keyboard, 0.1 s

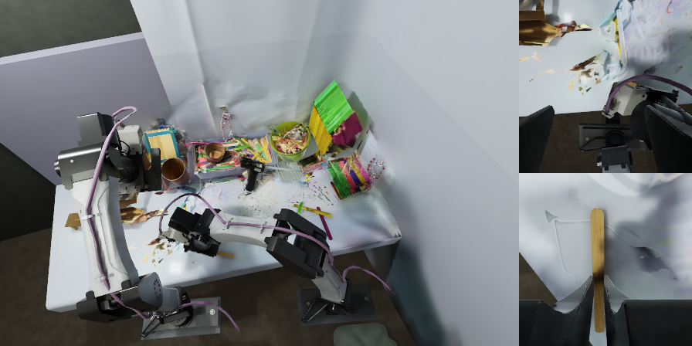R -169 894 262, -29 95 4, 19 1 98, 9. L -306 618 343, -4 89 46, 99 -1 11, 87. Camera 920, -1 85 53, 100 1 0

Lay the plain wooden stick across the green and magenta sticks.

R> d23 r1 w3 x9
